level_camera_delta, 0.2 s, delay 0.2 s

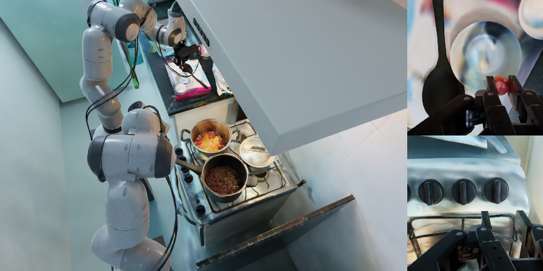R -199 1106 692, 26 96 9, -33 0 94, 30. L -152 1072 1244, 0 100 -1, -79 0 -62, 17. Camera 1223, -1 83 56, 100 1 0

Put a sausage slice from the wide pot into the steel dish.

R512540510501498499500 L499499500500500500501
